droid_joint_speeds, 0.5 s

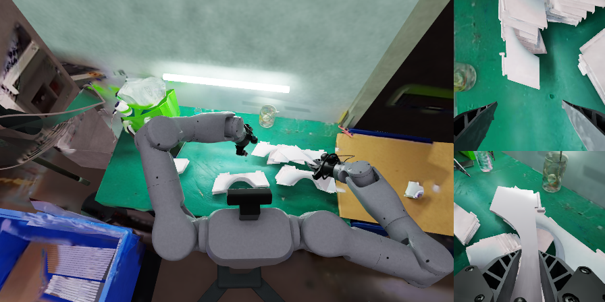R joints 12 20 -36 -118 55 20 28, 346 -307 144, 56 46 -69, 63 -77 0, 18. L joints 160 75 -137 -90 -61 19 -26, 451 -40 128, 17 -36 -92, -92 26 -28, 78. Camera -133 48 1198, 46 1 -89, -2 -100 -2

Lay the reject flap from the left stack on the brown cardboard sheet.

[-0.07, 0.26, 0.16, 0.44, 0.07, -0.07, 0.16, 1.00, 0.16, 0.36, 0.08, 0.26, -0.13, 0.06, 0.23, 0.00]
